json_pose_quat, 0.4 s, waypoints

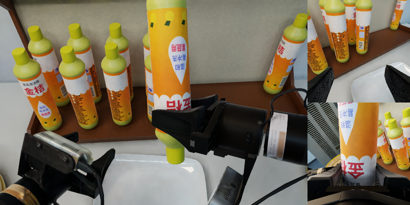R 263 13 272, 43 88 -19, 76 -47 -46, 45. L 286 150 158, 83 -46 -31, -48 -88 0, 76. Camera 22 32 550, 69 0 -72, -1 -100 -1
{"right": {"position": [0.263, 0.013, 0.272], "rotation": [0.456, -0.734, -0.241, -0.443], "gripper": 0.045}, "left": {"position": [0.286, 0.150, 0.158], "rotation": [0.146, 0.785, -0.200, 0.568], "gripper": 0.076}}

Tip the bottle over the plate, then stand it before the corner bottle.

{"right": {"position": [0.321, -0.039, 0.260], "rotation": [0.571, -0.760, 0.091, -0.296], "gripper": 0.000}, "left": {"gripper": 0.078}}
